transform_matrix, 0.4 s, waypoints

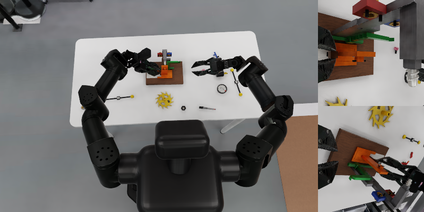R 546 -142 124, 17 77 -62, 87 17 46, 19. L 566 58 68, 2 -71 -70, -100 -2 0, 14. Camera -24 57 1250, 30 0 -95, -2 -100 -1
right matrix: -0.457 0.873 0.170 0.546 0.615 0.172 0.769 -0.142 0.642 0.456 -0.616 0.124; gripper: 0.019
left matrix: 0.014 -1.000 0.019 0.566 -0.699 -0.024 -0.715 0.058 0.715 -0.003 -0.699 0.068; gripper: 0.014

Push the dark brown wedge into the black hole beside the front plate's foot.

right matrix: -0.459 0.874 0.160 0.546 0.615 0.183 0.767 -0.142 0.641 0.451 -0.621 0.125; gripper: 0.020
left matrix: 0.018 -1.000 0.018 0.567 -0.701 -0.025 -0.713 0.057 0.713 0.000 -0.701 0.064; gripper: 0.000
